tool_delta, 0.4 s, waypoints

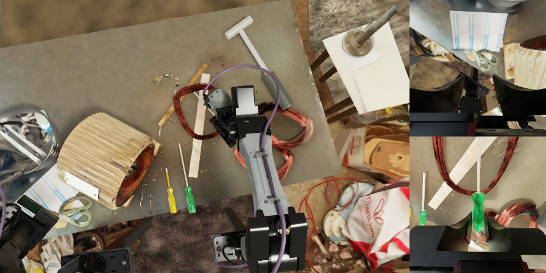R 75 860 128, -25 95 21, 76 5 65, 28. L -430 778 -128, -27 93 24, 67 0 75, 73. Camera 923, 0 99 14, 100 0 0

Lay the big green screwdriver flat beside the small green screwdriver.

R397402464493506503472 L500500500500500500501
